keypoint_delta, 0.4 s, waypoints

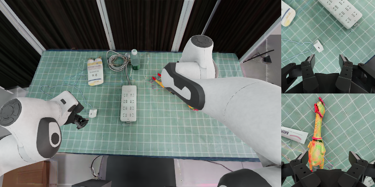R 185 714 358, -2 100 0, -64 -1 -77, 85. L -278 673 194, 15 96 25, 71 7 -70, 52. Camera 884, -1 91 41, 100 2 0

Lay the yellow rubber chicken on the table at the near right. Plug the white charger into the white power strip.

R490556559514498491494501509 L498542505511493533480495506
